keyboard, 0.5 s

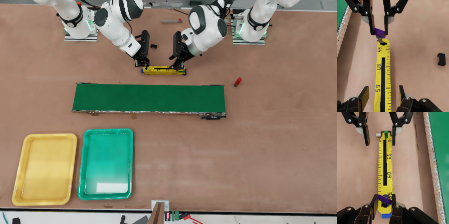R -104 929 585, 43 90 0, -4 2 -100, 26. L 25 946 594, -59 81 3, 2 -2 100, 54. Camera 1036, 1 95 32, 100 -1 0

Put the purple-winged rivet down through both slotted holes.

R> f13 x26 L> a8 f10
